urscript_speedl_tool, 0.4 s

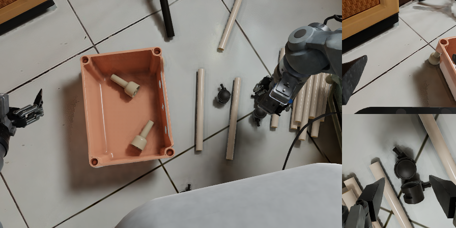R 258 1139 248, -11 98 -18, -84 1 54, 59. L -351 956 253, 6 57 82, 100 2 -9, 101. Camera 1209, 0 98 20, 100 0 0

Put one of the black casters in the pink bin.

speedl(in_tool([-0.003, -0.001, 0.043, 0.00, 0.00, 0.00]), a=5) # right
rq_move(104) # right
speedl(in_tool([0.000, 0.000, 0.000, 0.00, 0.00, 0.00]), a=5) # left
rq_move(0) # left
